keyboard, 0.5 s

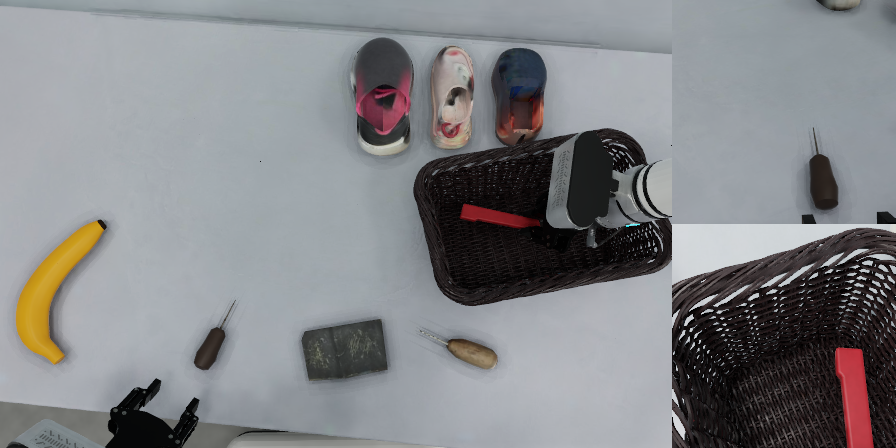R 238 829 218, -36 93 8, 21 -1 98, 16. L -220 800 -8, 28 74 61, 91 0 -42, 46. Camera 879, -2 97 26, 100 3 0

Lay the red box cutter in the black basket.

R> d1 f18 x16 L> f5
